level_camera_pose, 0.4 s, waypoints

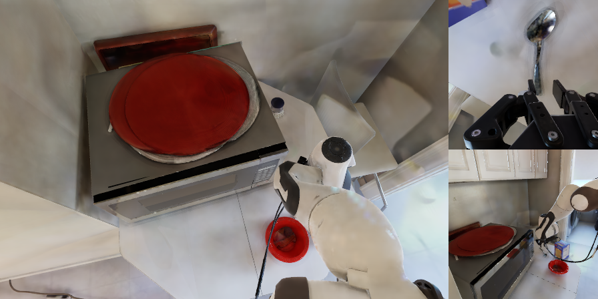R 334 848 334, 18 96 21, -85 5 52, 31. Camera 923, 0 89 45, 100 0 0
R583712333518596521415505552031

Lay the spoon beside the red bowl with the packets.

R584722334519596521414506551032
